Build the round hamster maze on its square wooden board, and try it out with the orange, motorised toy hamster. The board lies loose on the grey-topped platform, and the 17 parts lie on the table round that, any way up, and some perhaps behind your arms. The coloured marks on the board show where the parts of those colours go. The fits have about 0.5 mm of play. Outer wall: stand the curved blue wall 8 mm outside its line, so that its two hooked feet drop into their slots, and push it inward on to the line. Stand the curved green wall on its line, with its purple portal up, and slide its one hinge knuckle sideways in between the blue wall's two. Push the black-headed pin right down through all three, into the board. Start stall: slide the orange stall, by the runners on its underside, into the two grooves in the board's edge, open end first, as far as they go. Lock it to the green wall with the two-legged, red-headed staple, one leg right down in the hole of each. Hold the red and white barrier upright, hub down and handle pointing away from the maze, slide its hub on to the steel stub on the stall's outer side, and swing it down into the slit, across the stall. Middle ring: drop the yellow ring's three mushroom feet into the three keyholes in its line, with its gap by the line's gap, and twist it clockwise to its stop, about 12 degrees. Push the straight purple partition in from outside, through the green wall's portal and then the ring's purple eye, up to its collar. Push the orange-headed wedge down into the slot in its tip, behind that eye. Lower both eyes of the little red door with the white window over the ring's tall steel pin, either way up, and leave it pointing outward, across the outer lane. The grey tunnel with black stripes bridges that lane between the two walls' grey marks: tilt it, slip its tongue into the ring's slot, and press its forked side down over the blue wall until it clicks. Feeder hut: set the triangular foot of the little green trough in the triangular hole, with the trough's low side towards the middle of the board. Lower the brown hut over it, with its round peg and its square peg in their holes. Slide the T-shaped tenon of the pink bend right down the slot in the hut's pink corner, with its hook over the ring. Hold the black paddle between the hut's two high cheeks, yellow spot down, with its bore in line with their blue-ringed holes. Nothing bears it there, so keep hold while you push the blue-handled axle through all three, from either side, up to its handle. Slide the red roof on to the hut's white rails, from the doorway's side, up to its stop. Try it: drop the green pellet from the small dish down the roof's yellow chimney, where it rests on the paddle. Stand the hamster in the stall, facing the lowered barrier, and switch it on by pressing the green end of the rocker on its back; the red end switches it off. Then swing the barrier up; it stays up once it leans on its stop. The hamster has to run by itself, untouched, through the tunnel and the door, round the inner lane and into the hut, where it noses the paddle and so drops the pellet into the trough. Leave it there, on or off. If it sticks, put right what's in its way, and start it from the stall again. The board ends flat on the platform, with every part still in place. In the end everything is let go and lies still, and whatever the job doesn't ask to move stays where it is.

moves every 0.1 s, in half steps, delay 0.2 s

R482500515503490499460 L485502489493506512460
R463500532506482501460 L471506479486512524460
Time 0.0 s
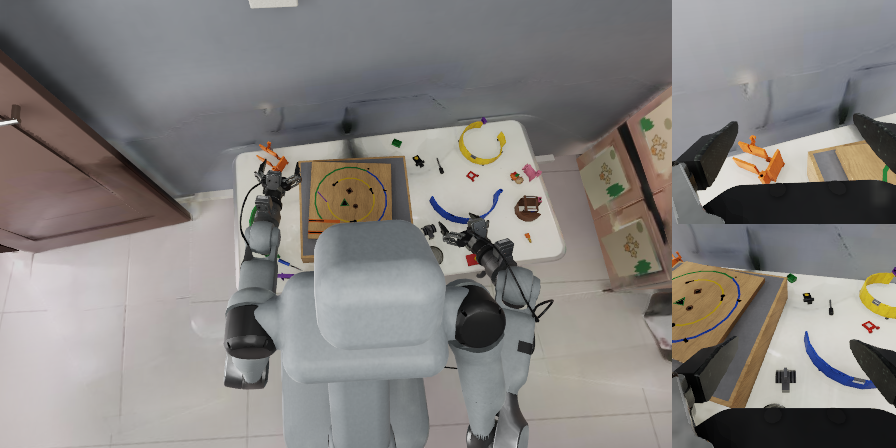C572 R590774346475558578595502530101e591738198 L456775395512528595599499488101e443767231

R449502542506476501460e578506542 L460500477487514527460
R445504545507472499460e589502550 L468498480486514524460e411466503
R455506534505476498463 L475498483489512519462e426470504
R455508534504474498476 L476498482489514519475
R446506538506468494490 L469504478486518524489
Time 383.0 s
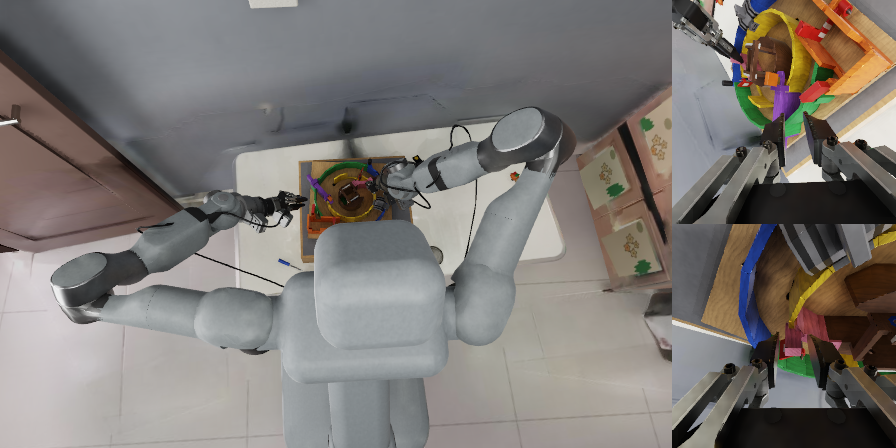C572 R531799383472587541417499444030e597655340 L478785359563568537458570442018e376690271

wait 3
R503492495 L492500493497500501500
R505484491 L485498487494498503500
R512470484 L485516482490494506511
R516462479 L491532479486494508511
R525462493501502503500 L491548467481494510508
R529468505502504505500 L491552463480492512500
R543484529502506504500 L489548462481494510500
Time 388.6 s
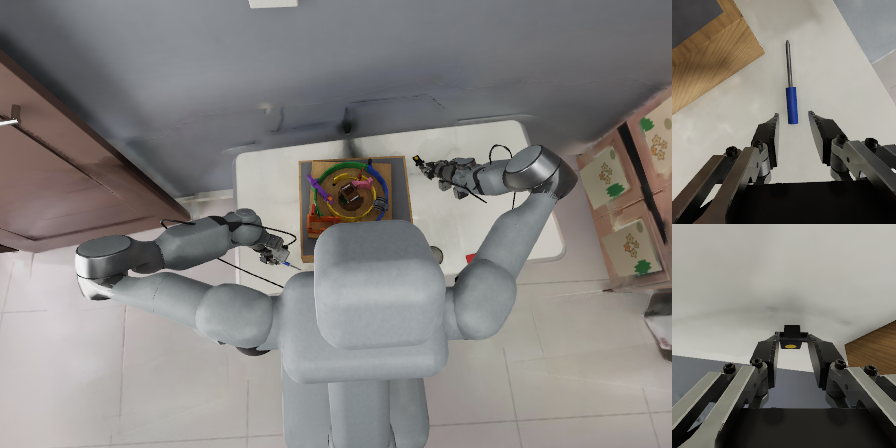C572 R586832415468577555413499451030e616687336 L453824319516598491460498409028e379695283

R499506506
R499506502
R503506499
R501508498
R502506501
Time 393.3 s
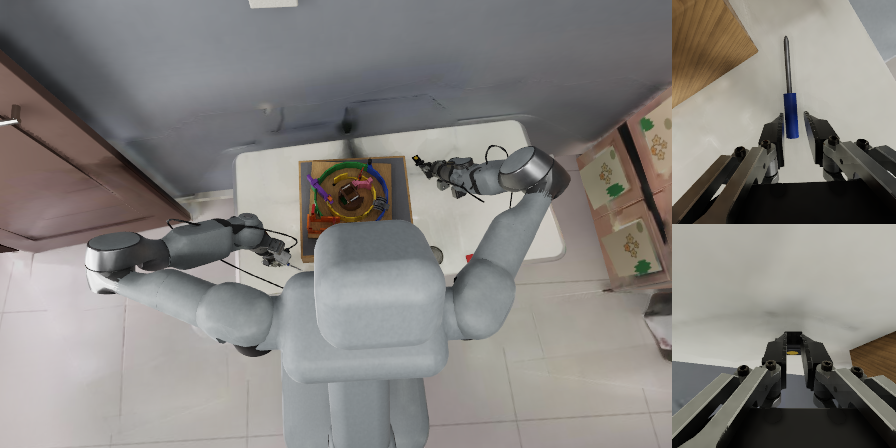C572 R585834417468577555413499451016e614690337 L454832318518598490460498408016e381698287

L501500503500500500489
L501500503500500500489
R500476500499502502490 L502482501
R500454500497504505490 L502466501
R498422508494512515490 L501444503503506495490
R494406506488518521490 L500430504505510491490
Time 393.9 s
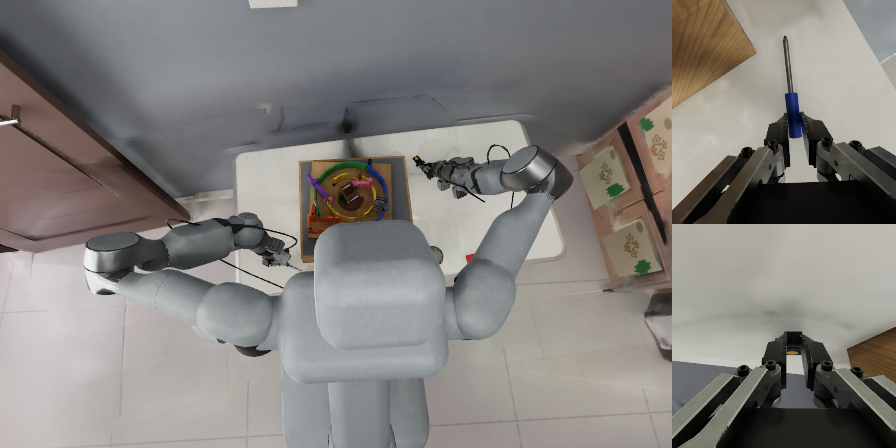C572 R586832416468578554412497452016e616687336 L454830317517598489460497409012e380697285

R493390508486522524490 L496420507505510491490
R488382509485522526490 L501414507505512491490
R491386508484520523490 L502412513507512492490
R491390508484520523490 L503412515507512492490
R487388507483520522490 L512418532507512492490
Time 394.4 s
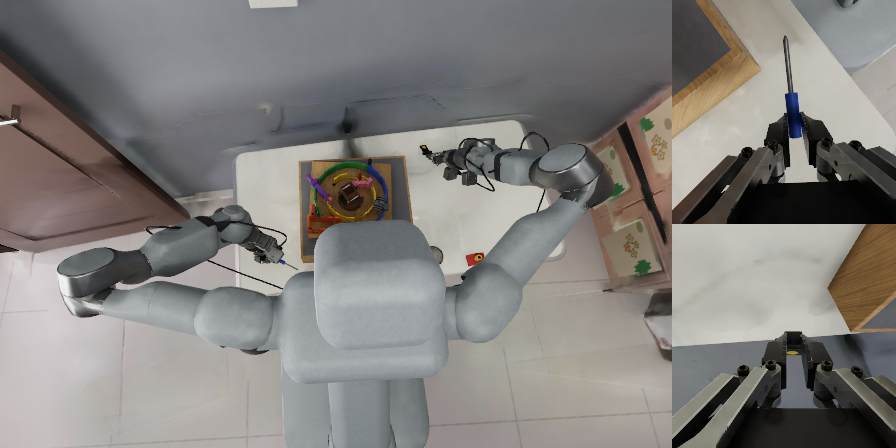C572 R586809415463579549408475470016e625672327 L453812316523597489452501413012e376690274

R484384505481520521490 L521426549507510492490
R476398502483518518490e522468462 L525444558506510494490
R471418495486514517490e518476469 L525460562505510496490
R469438489488510514490 L520472555505506496490
R465446485487512511490 L521480553505506496490
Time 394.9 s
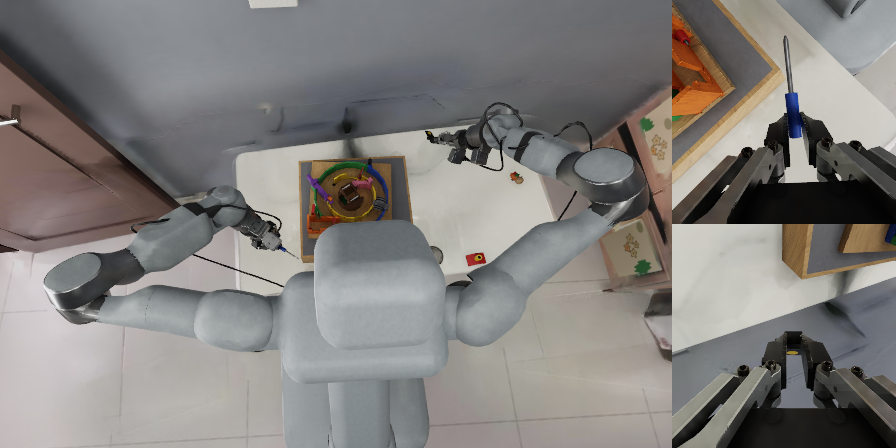C572 R582784413457580542411455494016e631661317 L457795324528595489443507418012e376687272

R455450477484512512490 L523484552504506498490
R450450474484510512490 L524484555504506498490
R446458474482512511490 L524486559504506498490
R439466470480512512490 L527488566505506496490
R449474473483508509490e477470508 L524490555505506496490
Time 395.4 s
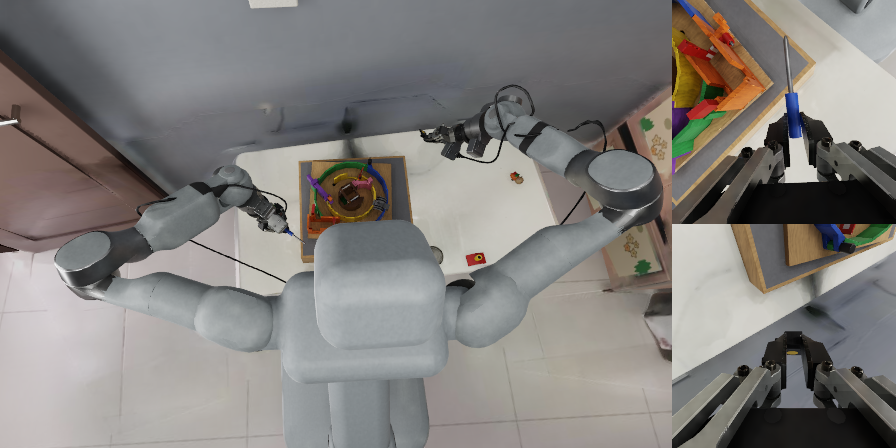C572 R572771407453581535417446513016e632656313 L463790336530595490439511422012e379687284

R449480473484508507490e476470510 L522492554504506498490
R445486467480510507490 L528492557504506498490
R444488466482508508490 L528492557504506498490
R444492466480508507490 L528492560505506496490
R438494463474510509490 L532494566505506496490
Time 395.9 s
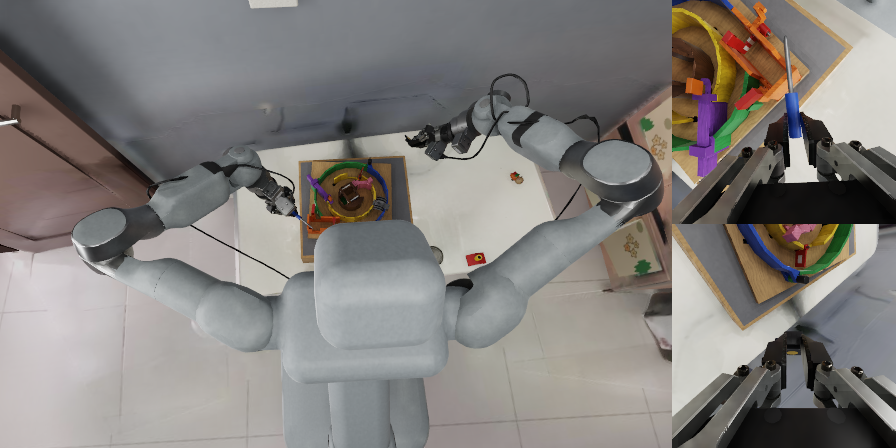C572 R558766398448582525424442531016e627649315 L470789350532594491434515426012e384687296

R454496472481508505490 L525496553504504498490
R454500472482506504490 L524496550504504498490
R444502466478508506490 L529494555503506495490
R445502467479506504490e487508518 L530494553503506495490
R448502466477508503490e489514519 L528496557504506498490
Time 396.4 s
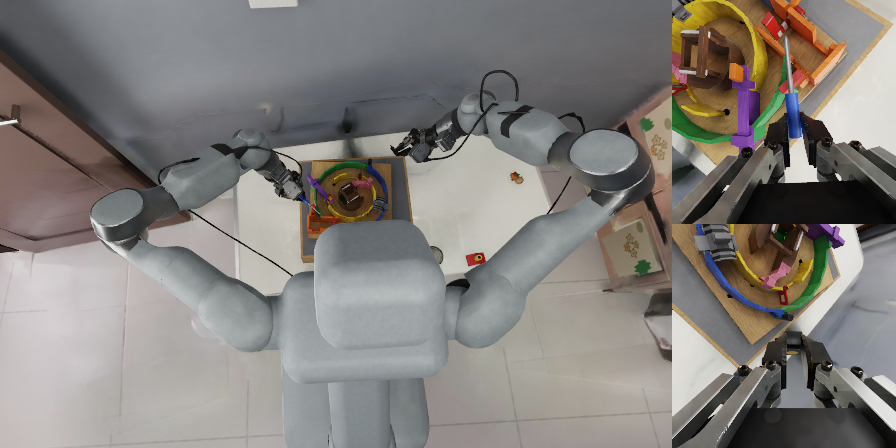C572 R544765389445582514432446549016e621646320 L476787363534594492431519431012e390687307

R436500466474510506490 L534496563504506498490
R450502474479504504490 L529494551504504498490
R455504474480504503490 L526494551504504498490
R448506470474508501490e481520526 L531494559505508496490
R455506474479504500490e487524523 L530494549505506496490
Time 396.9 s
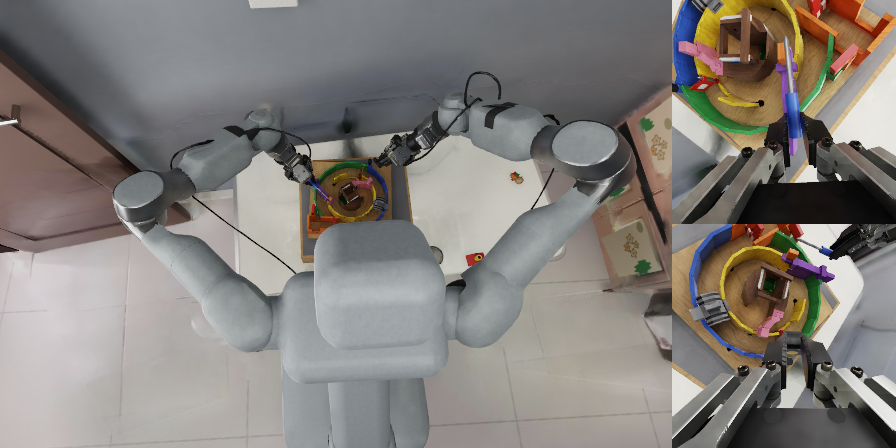C572 R531765380442581500438455564016e615648325 L483786376535593492427522435012e398688317

R453508478480504503490 L527496550504504498490e538496535
R443512470474508501490 L534498558504506498490e548498541
R452512475479504500490 L531498552504506498490
R463522479478504499490 L529506551504506498490
R464532482470506499490e469548538 L535516556506508497490
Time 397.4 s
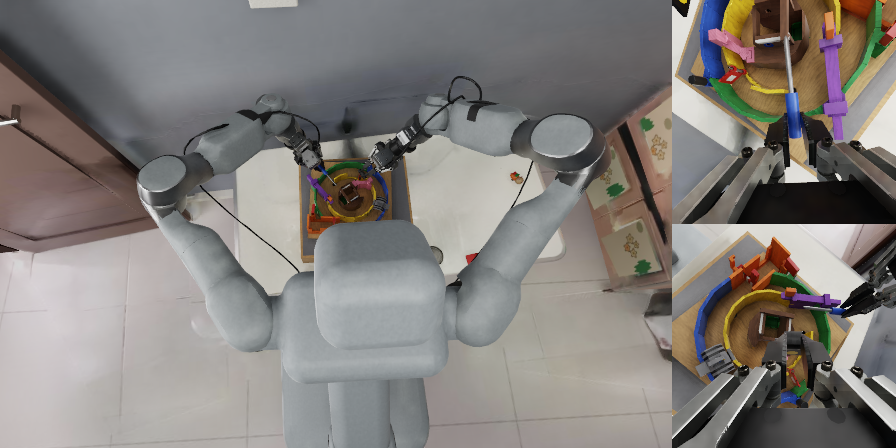C572 R518767372441579485442471576016e609653332 L491786389537593493423526441012e408689326

R473530487478504499490e479546529 L530514545506506497490
R487536499482504499490 L513524517504504498490
R493538505482504499490 L508534502504504498490
R496544502483502497490 L511536493504506498490
R495534504486502497490 L509532492501506498490
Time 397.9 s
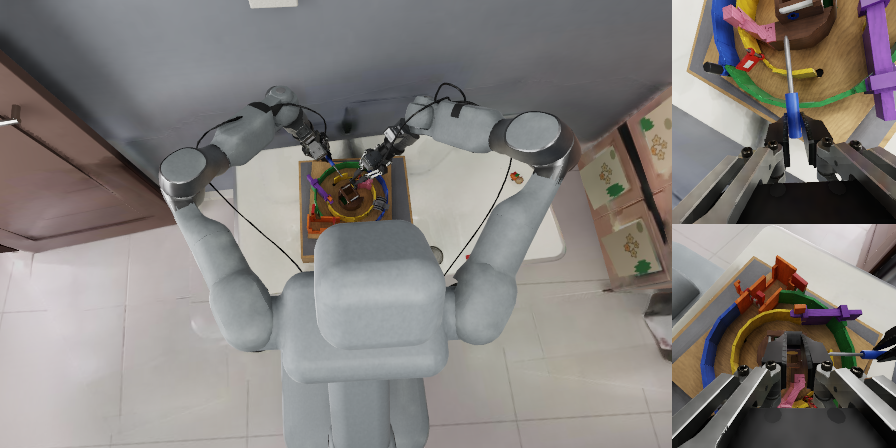C572 R513774368441575471445488583016e603661339 L497790397539592495421531447012e416692332

R494516506494502499490 L506516494
R496514507496502500490e502526505 L507508495
R497514505e502528505 L508506493
R496518502496500500490 L510506490
R496512502 L509506489503502499490
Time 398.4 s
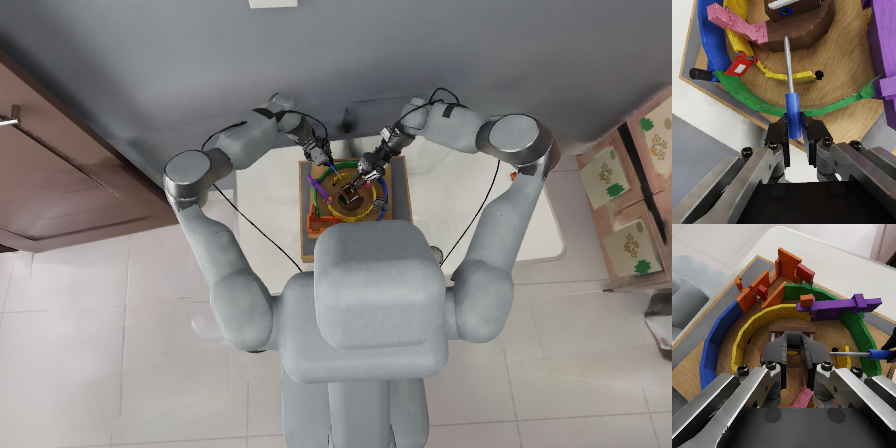C572 R512781368442573465446497584016e600669343 L498795396540592495420532450012e417694332

R495510504497502501490 L505506491
R496510502497502501490 L503506490
R497512501496500500490 L505506491
R495508502 L506506494
R494504503 L505504496
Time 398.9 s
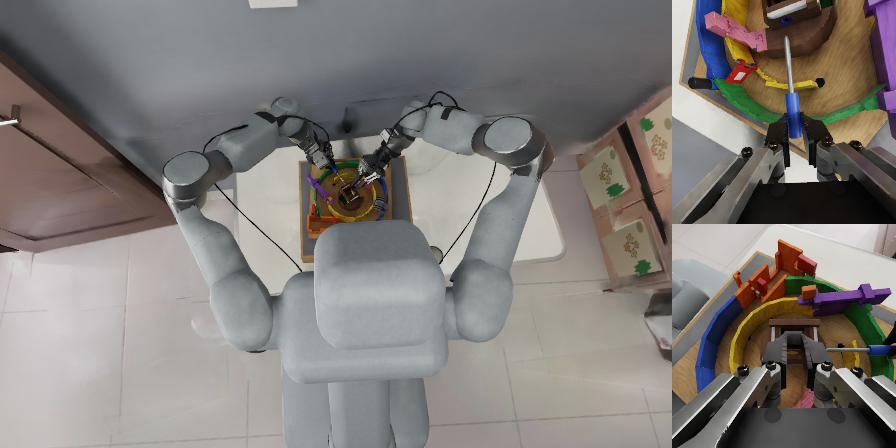C572 R513785368442573463446500584016e599673344 L500796394540592496419533451012e416695331

R495498502
R495498502 Le499510497
R495498502 Le499510497
R495498502
R495498502
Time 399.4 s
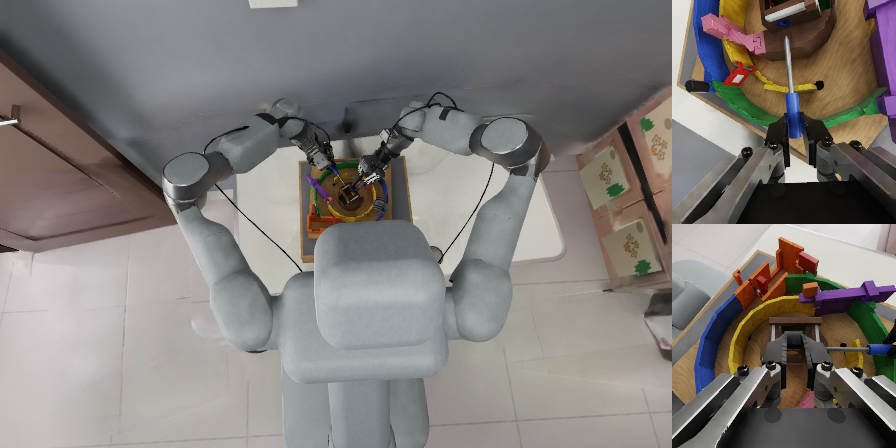C572 R513786368442572462446501584016e598675345 L500796393540592495419532451012e416696331

R495498502
R496498502
hold
hold
hold
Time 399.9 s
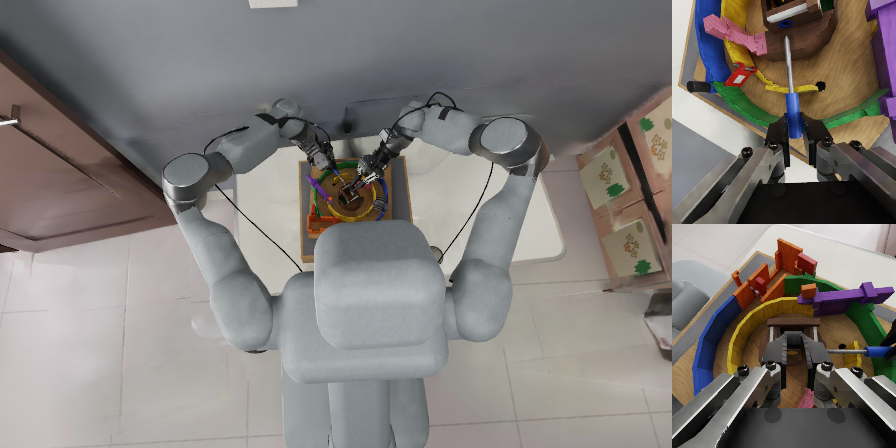C572 R512786368442572462446501584016e597675345 L500796393540592496419533451012e416696331

hold
R499500497495500497490
R499502497490500497490
R499506502491502495490
R502508504491502495490
R502506501495500497490
R501508503
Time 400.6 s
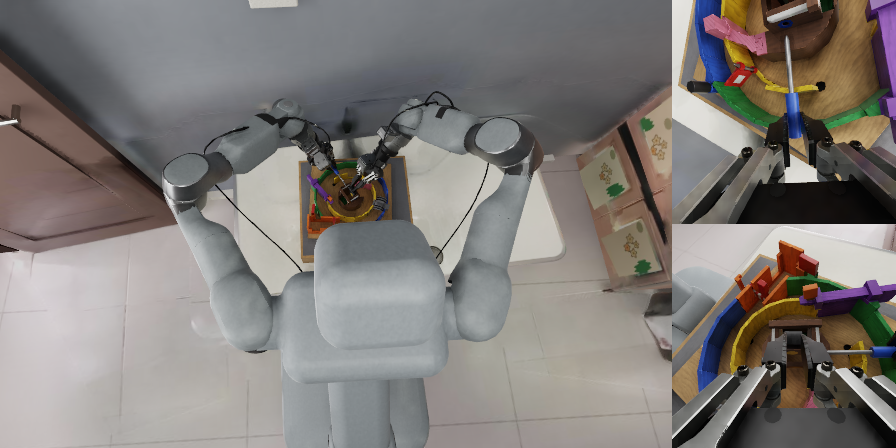C572 R512786368444571458447507584016e595677346 L500796393540592496419533451012e416696331

R502508501
R502508501
R501504503
R498502503
R499502502
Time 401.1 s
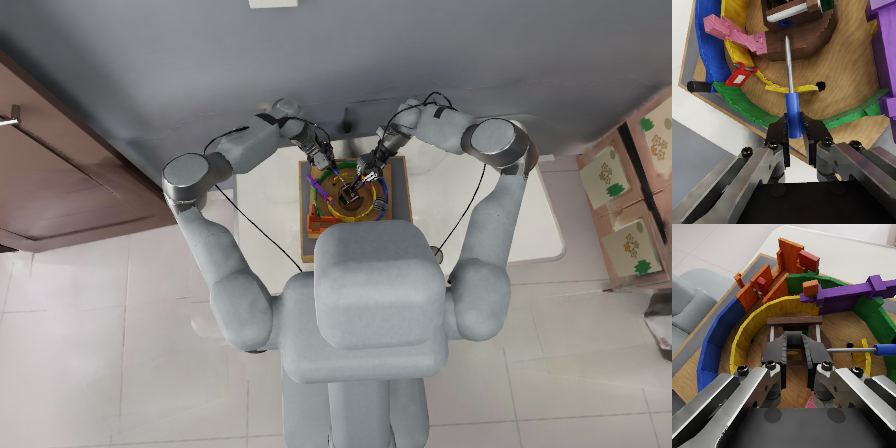C572 R512787368444571457447509584016e594679347 L500796393540592496419533451012e416696331

R499502502
R500504500503500502490
R500504500507500504490
R504508498508502507490
R504510498509502508490
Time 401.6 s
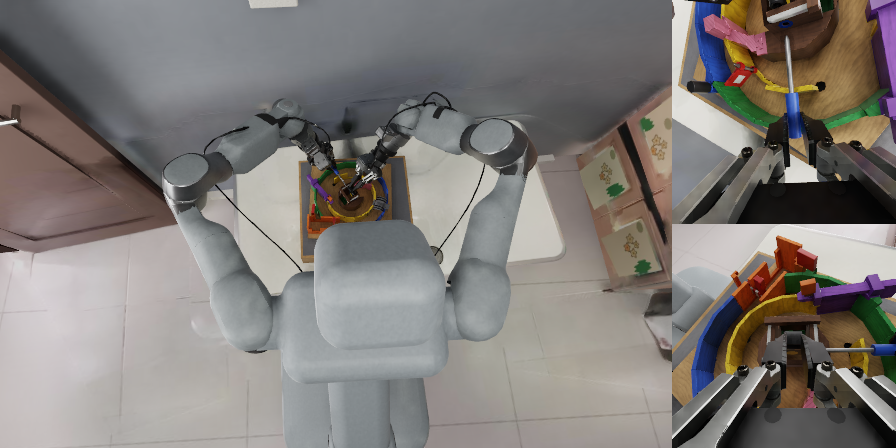C572 R511788368443571458447507584016e594679347 L500796393540592496419533451012e416696331

R505514496507500504490
R502512497
R503512499
R503516499
R502512501e508518498
